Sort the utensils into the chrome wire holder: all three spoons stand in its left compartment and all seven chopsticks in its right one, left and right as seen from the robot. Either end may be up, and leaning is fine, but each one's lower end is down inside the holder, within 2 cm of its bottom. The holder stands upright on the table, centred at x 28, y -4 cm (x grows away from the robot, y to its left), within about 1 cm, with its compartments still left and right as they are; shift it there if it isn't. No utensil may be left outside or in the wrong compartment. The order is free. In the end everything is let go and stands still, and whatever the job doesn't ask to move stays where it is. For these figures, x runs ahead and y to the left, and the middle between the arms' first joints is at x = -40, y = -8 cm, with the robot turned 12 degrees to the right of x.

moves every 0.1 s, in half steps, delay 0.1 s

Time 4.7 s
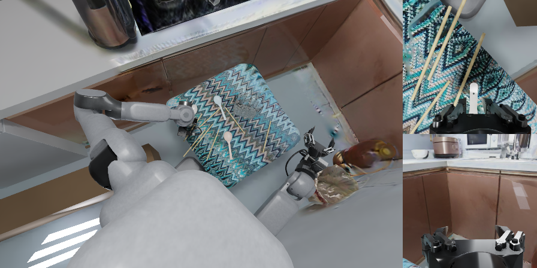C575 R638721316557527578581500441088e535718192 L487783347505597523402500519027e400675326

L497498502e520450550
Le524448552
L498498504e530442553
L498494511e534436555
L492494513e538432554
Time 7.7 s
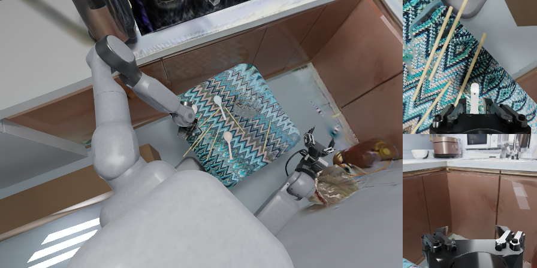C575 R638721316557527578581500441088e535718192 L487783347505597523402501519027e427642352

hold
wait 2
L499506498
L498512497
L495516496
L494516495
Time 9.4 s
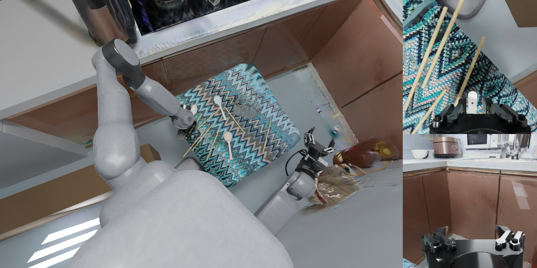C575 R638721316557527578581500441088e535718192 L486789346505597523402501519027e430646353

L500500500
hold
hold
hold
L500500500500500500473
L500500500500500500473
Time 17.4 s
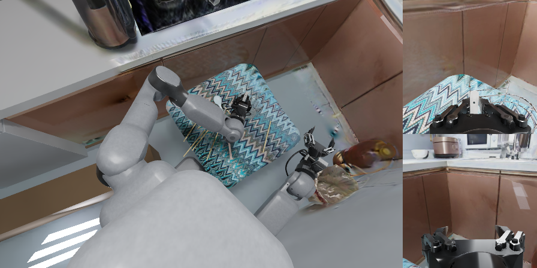C575 R638721316557527578581500441088e535718192 L562752375535548580592500461016e462673345

L500516500
L500516500
L500510497
hold
hold
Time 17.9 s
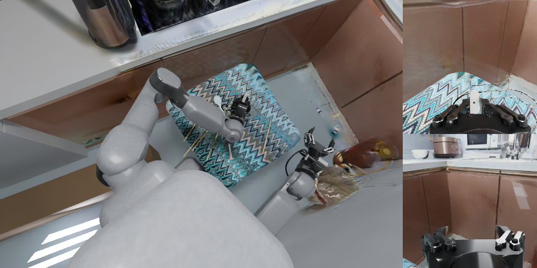C575 R638721316557527578581500441088e535718192 L562754375535548580592500460016e462674344

hold
L502500499500502500514
L500500500500502500508
L500500500500500500506
hold
hold
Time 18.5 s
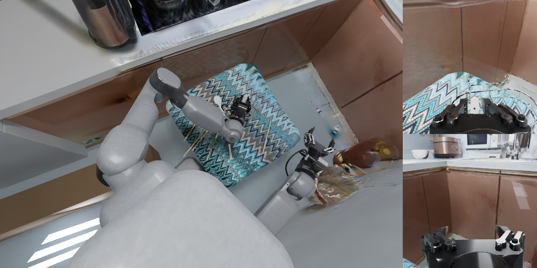C575 R638721316557527578581500441088e535718192 L562754375535548580592500460023e462674345

hold
L492478483497498502500
L486456465491496504500
L496428438481496504500
L499414426475494506500
L522438436470492507500
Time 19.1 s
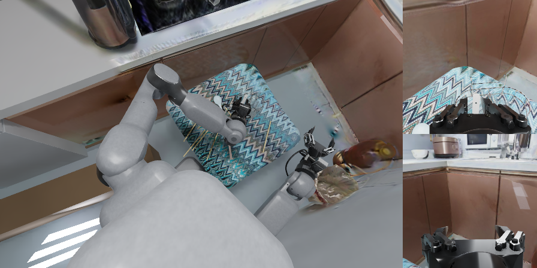C575 R638721316557527578581500441088e535718192 L558746367529558576593501464023e462670346

L536474458470492507500
L528490481479494506500
L516502498487494502500e526472505
L511514504488494504500e523468508
L513512508491496504500
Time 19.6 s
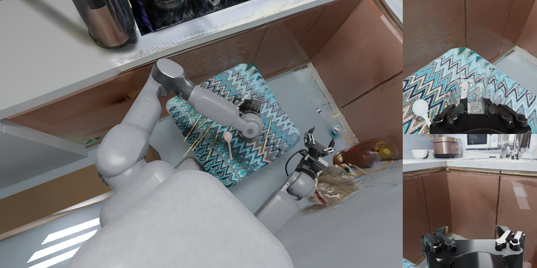C575 R638721316557527578581500441088e535718192 L563743359520575563595500470023e469665347

L510512507491498502500
L508512504493498500500
L507512502494496502500e519474506
L507514500492496503500e522466506
L509506506494498502500
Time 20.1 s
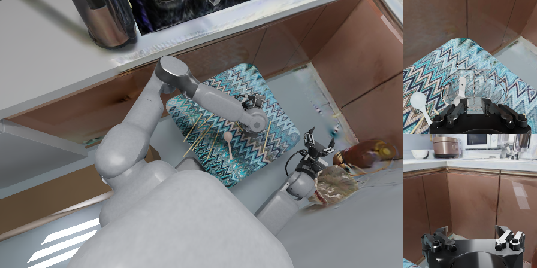C575 R638721316557527578581500441088e535718192 L565746359516580558596500473023e472662348

L505504506
hold
hold
hold
hold
hold
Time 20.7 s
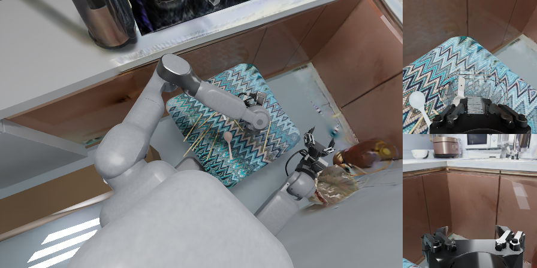C575 R638721316557527578581500441088e535718192 L566747360515581557596500474023e473660348

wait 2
L502516509
L503528518500502500500
L498530521
L499526518e508488501
L499520516e512482503
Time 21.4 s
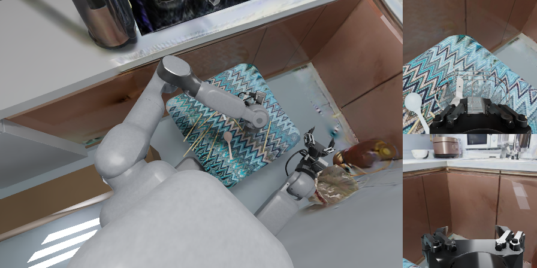C575 R638721316557527578581500441088e535718192 L566752363516581556596499473023e473661348

L501512514
L500510513
L500512510
L499514508
L500516507501502502500e508488501
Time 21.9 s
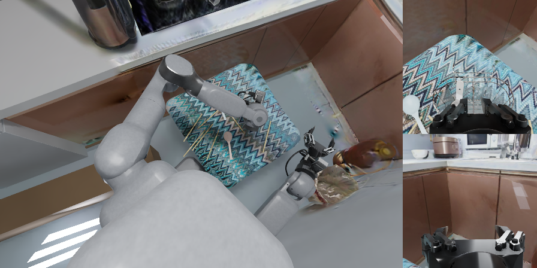C575 R638721316557527578581500441088e535718192 L567755366516581557596500473023e475659348

L499510506e510484503
L499500506
L500498503
hold
hold
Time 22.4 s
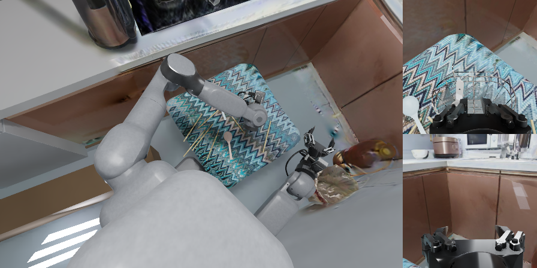C575 R638721316557527578581500441088e535718192 L567756366516581557596500472023e476658348

L498500501500500500477
L498500501500500500477
L500500500500500500487
hold
hold
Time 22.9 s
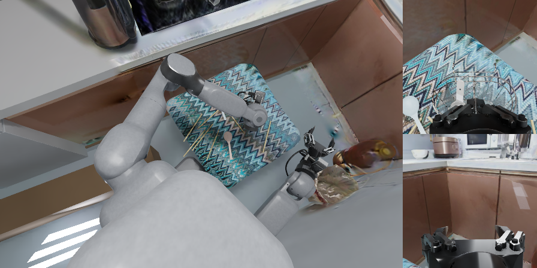C575 R638721316557527578581500441088e535718192 L567756366516581557596500472002e476658348

hold
L500492507
L501484512
L505482524
L511484532
L512490539
L510494540
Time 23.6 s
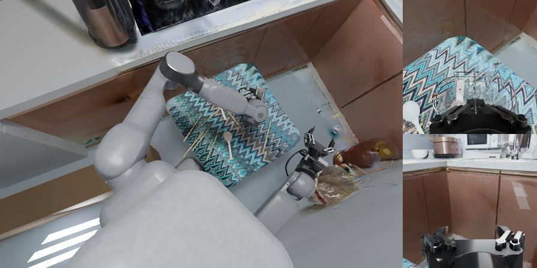C575 R638721316557527578581500441088e535718192 L568755371516581556596501471002e476656348

L506494528e505484504
L507496522e507484502
L508496524
L506500521
L505498516
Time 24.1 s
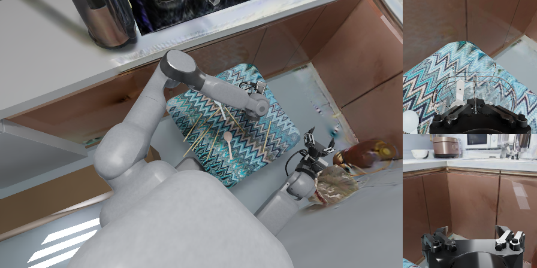C575 R638721316557527578581500441088e535718192 L569755376516581556596501472002e477655349

L506502511
L507508510
L504512509
L503508508
L502502503
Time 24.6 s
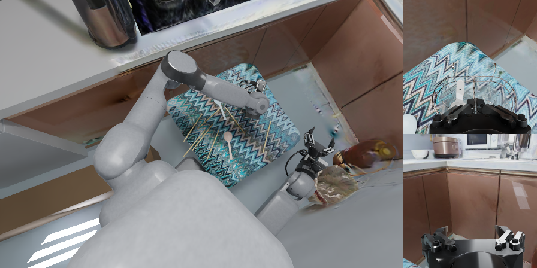C575 R638721316557527578581500441088e535718192 L570756379516581557596500472002e477655348

hold
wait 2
L500500500500500500522
L500500500500500500522
L500500500500500500517
L500500500500500500505
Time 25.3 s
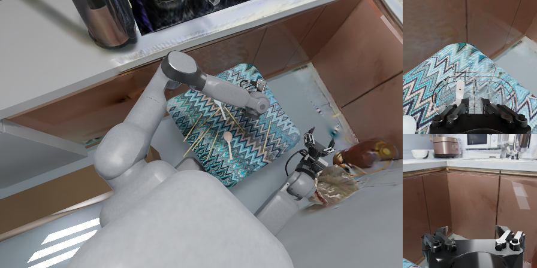C575 R638721316557527578581500441088e535718192 L570756379516581557596500472022e477655348

hold
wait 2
L496484488500504500500
L491466474500508500500
L488464471499522498500
L488472474499536498500
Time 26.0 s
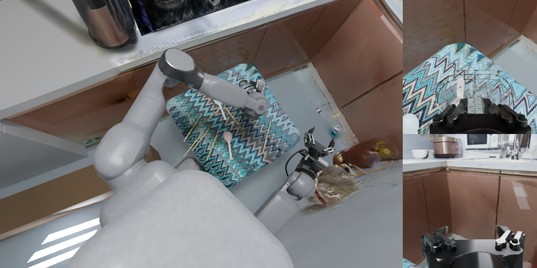C575 R638721316557527578581500441088e535718192 L569752375521581555593500464023e473652350

L480482477498540501500
L482484476498538501500
L482486479498538501500
L477488480497538502500
L476492481498538504500
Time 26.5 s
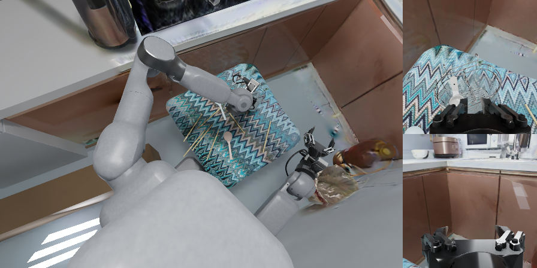C575 R638721316557527578581500441088e535718192 L565748369538582542574500433023e458645355

L477494482498538504500
L477500482496538505500
L475500486496536505500
L473504488496536505500
L473506488496538508500
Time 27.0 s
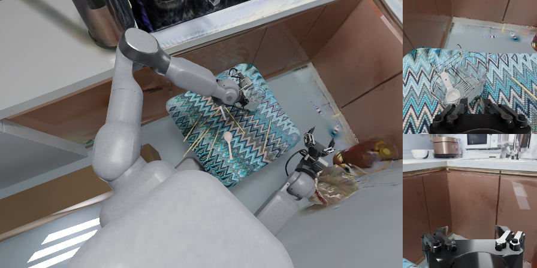C575 R638721316557527578581500441088e535718192 L560748364547585524545500411023e447638356

L472510489497536510500
L474508495499536508500
L472514496499536508500
L473516498500534510500
L472518496500534513500e528460501
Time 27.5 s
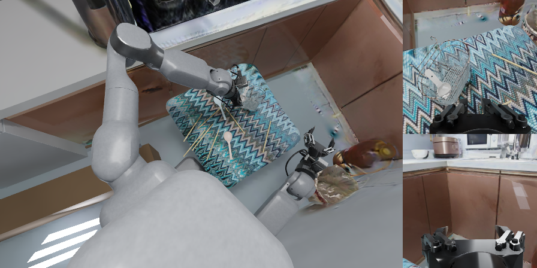C575 R638721316557527578581500441088e535718192 L554751360546589507515500401023e445634356

L475518496500536513500e538454501
L476518501504536512500
L474522502504534512500
L476524495502536513500
L479524498504536515500e556474495
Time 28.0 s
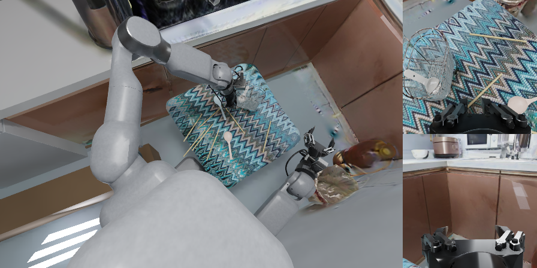C575 R638721316557527578581500441088e535718192 L547756357535593493481500402023e453627356

L480526500505534514500e561476492
L478526504508534514500
L477530502508534514500
L483530500508536514500
L484530499508534514500
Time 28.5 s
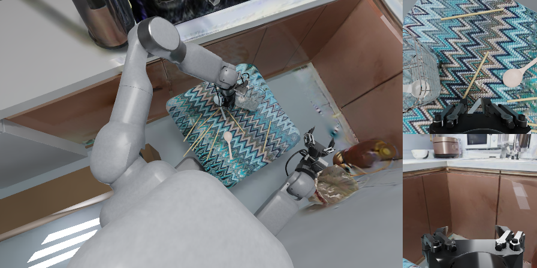C575 R638721316557527578581500441088e535718192 L542764356519598488446500416023e468624354

L484532499511534514500
L484532499512534513500
L486532498512534513500
L484534499512534513500
L487534500514534512500
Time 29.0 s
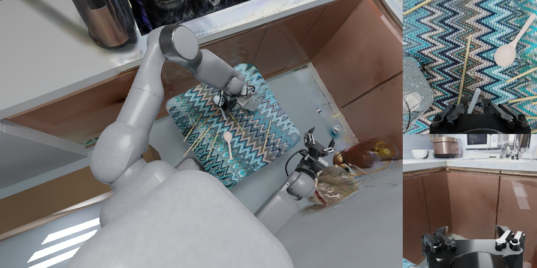C575 R638721316557527578581500441088e535718192 L539772355504600496422501437023e480625350

L492522499509520508500
L494518499508516507500
L494520505509520506500
L496522498509522506500e518516491
L494514499505512504500
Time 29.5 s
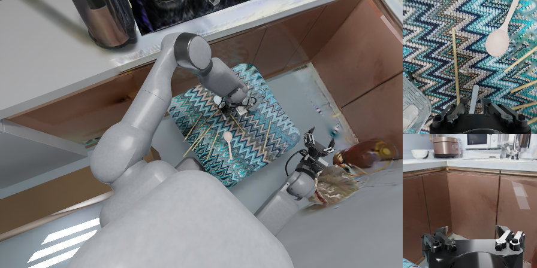C575 R638721316557527578581500441088e535718192 L537778356498600505411500454023e489627347

L498510497504508502500
L499512498508512504500
L498516497508514504500
L495516496506514505500e508516497
L494514499506512505500e500516500
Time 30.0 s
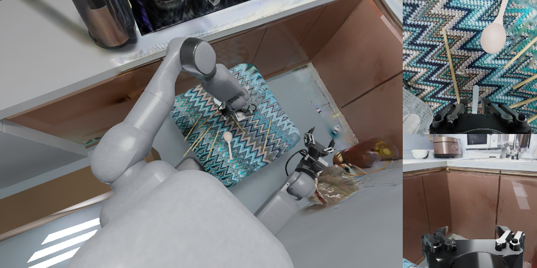C575 R638721316557527578581500441088e535718192 L537781356496599512407500464023e491629345

L499508496503506500500
hold
hold
hold
hold
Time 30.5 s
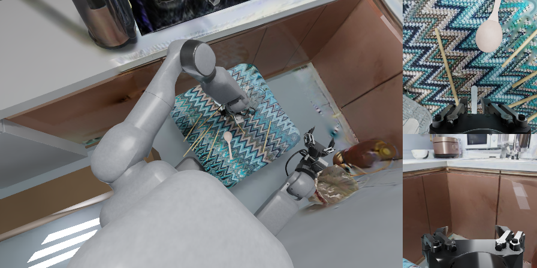C575 R638721316557527578581500441088e535718192 L537782355495599513406500466023e491631345

L500512500
L500520500
L498524497
L500520497
L500518497e491524504
L502516499e489524506
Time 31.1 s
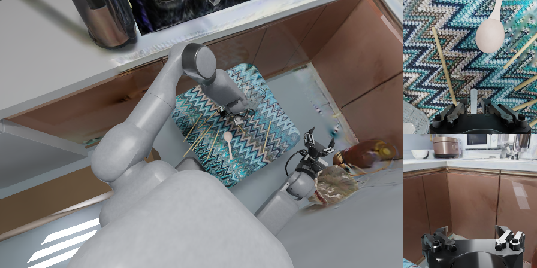C575 R638721316557527578581500441088e535718192 L537786355496599513406500467023e492635345

L499516496
L499516498
L500510500
L502504499
Le492506503
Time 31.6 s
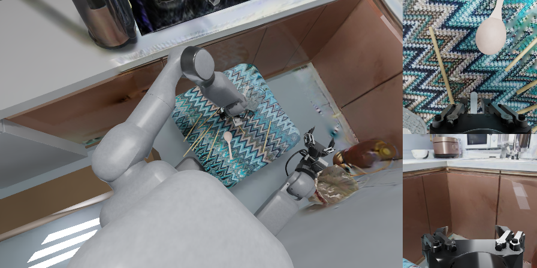C575 R638721316557527578581500441088e535718192 L536789355495599513406500466023e491638346

Le492506503
hold
hold
hold
hold
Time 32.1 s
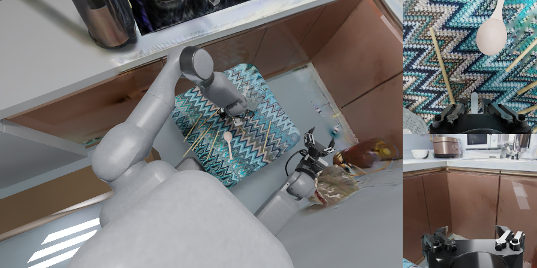C575 R638721316557527578581500441088e535718192 L537789355496599513406500466023e490639346

hold
L500500500500500500477
L500500500500500500477
L500500500500500500487
L498500501500500500490
L498500501500500500490
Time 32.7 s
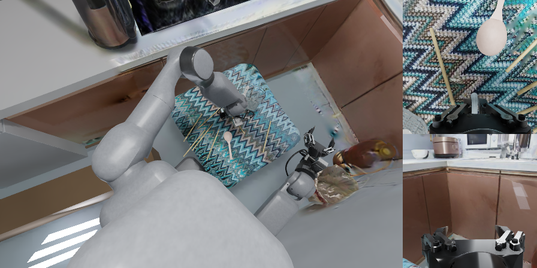C575 R638721316557527578581500441088e535718192 L537789355496599513406500466011e489637347

L500500500500500500490
L500472500498498501490
L500444500497496500490
L509420506491482494490
L507414502484470492490
L512414509484466489490
L513418508484466489490
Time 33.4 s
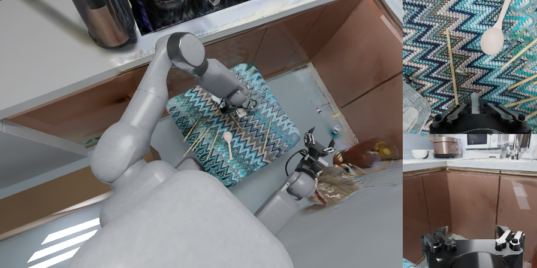C575 R638721316557527578581500441088e535718192 L537771355498600502414499449011e480628350

L514424509485468486490
L514428512485468486490e432478516
L514432512485466486490
L518434511486466485490
L518440514488466484490
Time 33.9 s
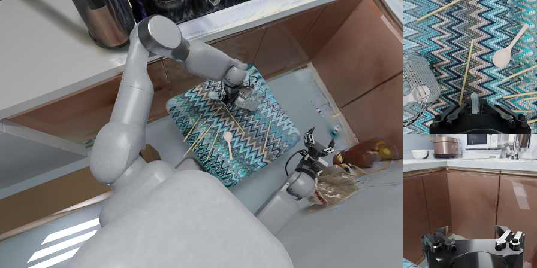C575 R638721316557527578581500441088e535718192 L540754358511599490434499425011e463622354

L519444516490466483490
L518446517490466483490
L519448516490468483490
L522452519491468482490e456486498
L522454519493466480490e458484497
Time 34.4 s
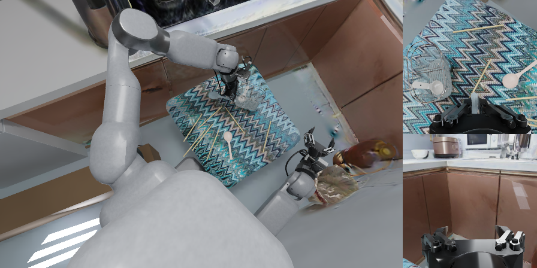C575 R638721316557527578581500441088e535718192 L545741362530594487460500408011e448620355

L517460520494468482490
L514464519494468482490
L519464518496466481490
L519468516496466481490e462498496
L520470513498468481490e469494496
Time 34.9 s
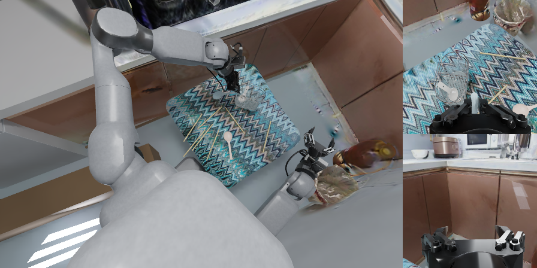C575 R638721316557527578581500441088e535718192 L550731369549587495491500400011e437621354

L519472518501468482490
L518474517500468480490
L518476514500468480490
L518478514501468482490
L518480511504468482490e490508500
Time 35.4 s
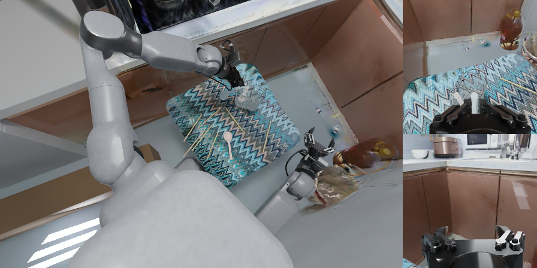C575 R638721316557527578581500441088e535718192 L555724375562577515523501403011e430623353

L518482511506468481490
L516484508504470482490
L514486509505470484490
L516486511508468484490
L516488505508468484490
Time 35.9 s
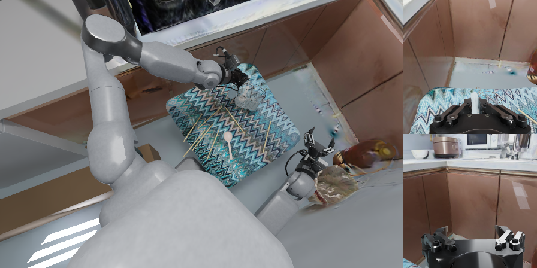C575 R638721316557527578581500441088e535718192 L559719382566564541552501415011e432626354

L518488504508470484490
L515488504509470486490
L514490505512468486490
L514490502513468488490
L513490500513468488490
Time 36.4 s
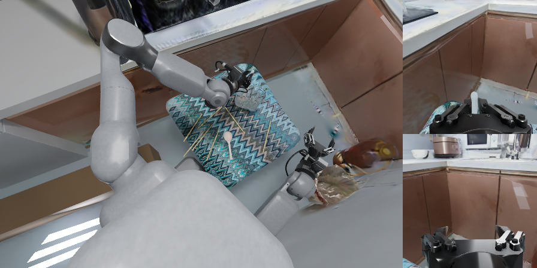C575 R638721316557527578581500441088e535718192 L562715385557549566576501435011e444632355

L512488503514470489490
L511490504516470491490
L510490503514472492490
L507492500511476494490
L504494502505486496490
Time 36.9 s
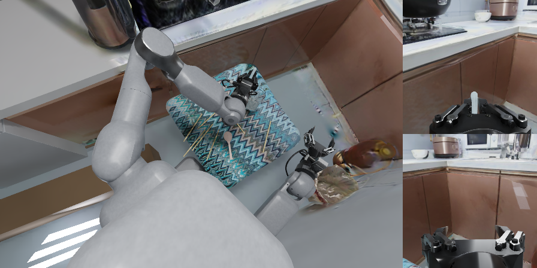C575 R638721316557527578581500441088e535718192 L564711387539535585591501458011e461637355

hold
hold
hold
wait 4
L499516498
L499530498
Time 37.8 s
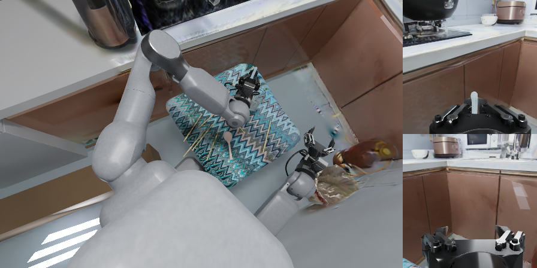C575 R638721316557527578581500441088e535718192 L564712387538534586592500460011e466640354

L500552497
L502568499
L499576498e503562490
L497552500e492552493
L497554500
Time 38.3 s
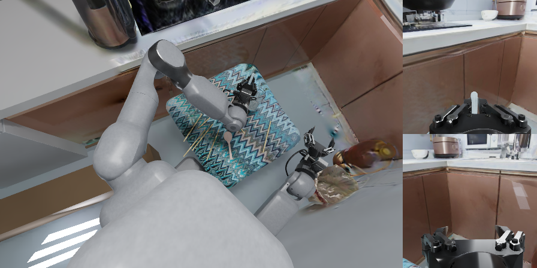C575 R638721316557527578581500441088e535718192 L564727386538534586591500460011e467650352

L503560500
L500572497
L499552498e490554487
L498542501e483554488
L497542502
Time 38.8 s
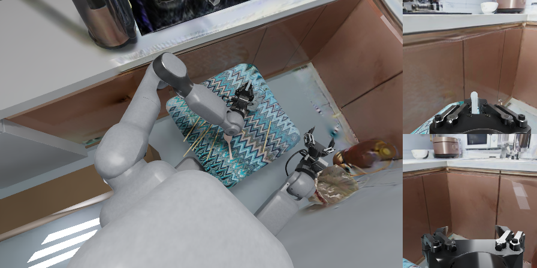C575 R638721316557527578581500441088e535718192 L564739386538534586591500459011e468660349

L498538501
L503526498
L502522499e486534488
L502518499e482536489
L497520500
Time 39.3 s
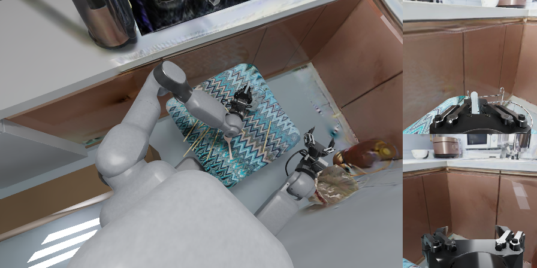C575 R638721316557527578581500441088e535718192 L564747386538534586591500459011e466668347

L500514500
L503512500
L503514498e489526488
L502510499e484528489
L497508500
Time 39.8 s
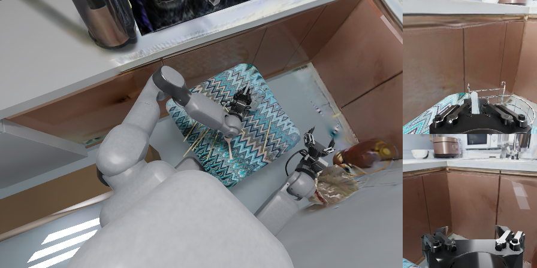C575 R638721316557527578581500441088e535718192 L564750386538534586591500459011e465672345

hold
hold
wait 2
L502500499500502500514
L502500499500502500514
L500500500500500500512
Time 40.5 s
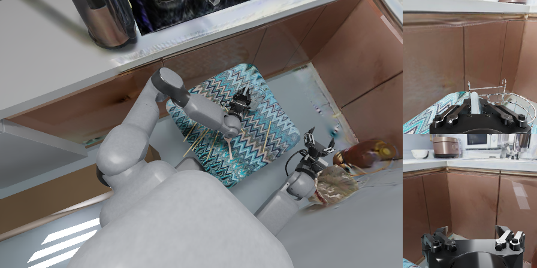C575 R638721316557527578581500441088e535718192 L564750387538534586591500459016e464674345

hold
hold
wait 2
L492484479
L483468458
L483474450486498505500
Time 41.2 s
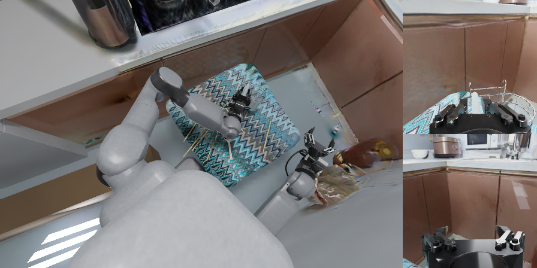C575 R638721316557527578581500441088e535718192 L562747383538534586592500460024e462672345

L484484455474496512500e477488510
L490482463468492511500e480486510
L490488463467490510500
L488492461467492510500
L486496461467492510500
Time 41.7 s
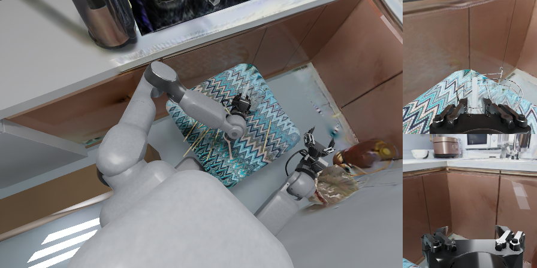C575 R638721316557527578581500441088e535718192 L557746371527561574594501466024e459669348

L484500459467490510500
L488504457466490508500
L486508455466488508500e510474510
L482512456466488508500e513470510
L482518456469488508500
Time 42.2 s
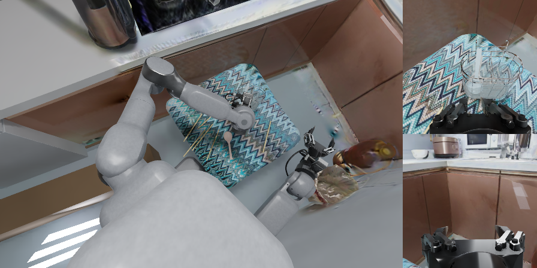C575 R638721316557527578581500441088e535718192 L552749358514584552597500475024e460665349

L481526452468488507500
L479534448468486507500
L478538447469486506500e504488505
L486526468481490504500e509474508
L488526477485492504500
